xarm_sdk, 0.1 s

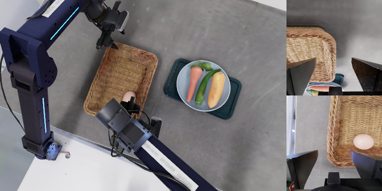R 174 93 105, 14 24 -96, 98 13 18, 61. L 444 224 93, 2 -41 -91, 100 6 -1, 60. Camera 127 0 776, 22 10 -97, 37 -93 -1
right.set_servo_cartesian([173.7, 92.7, 104.5, 169.5, -12.7, 99.7])
right.set_gripper_position(595)
left.set_servo_cartesian([443.6, 224.4, 93.0, -179.5, 24.2, 93.5])
left.set_gripper_position(581)

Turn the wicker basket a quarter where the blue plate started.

right.set_servo_cartesian([171.7, 94.9, 100.8, 169.7, -11.7, 97.6])
right.set_gripper_position(600)
left.set_servo_cartesian([443.7, 224.3, 93.0, -179.6, 24.2, 93.4])
left.set_gripper_position(589)
